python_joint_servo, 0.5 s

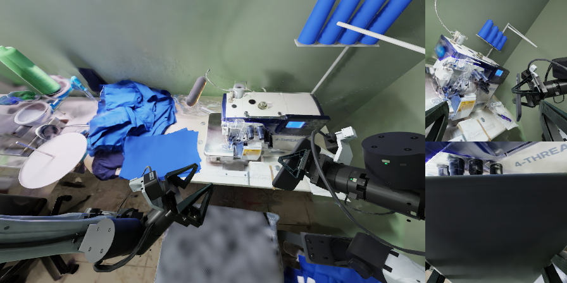R joints 44 55 52 -43 2 54, 205 -207 218, 52 46 -73, -2 -84 -54, 92. L joints -87 88 25 79 -45 -24, 140 47 257, 74 -64 19, -61 -54 57, 97. Camera 62 -3 566, 50 8 -86, 9 -100 -4
right.servo_j([0.776, 0.956, 0.900, -0.758, 0.035, 0.942])
right.gripper.move(0.092)
left.servo_j([-1.511, 1.534, 0.435, 1.381, -0.781, -0.423])
left.gripper.move(0.097)

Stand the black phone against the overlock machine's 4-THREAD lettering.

right.servo_j([0.771, 0.897, 0.660, -0.626, 0.341, 0.761])
right.gripper.move(0.080)
left.servo_j([-1.511, 1.545, 0.410, 1.378, -0.762, -0.427])
left.gripper.move(0.098)
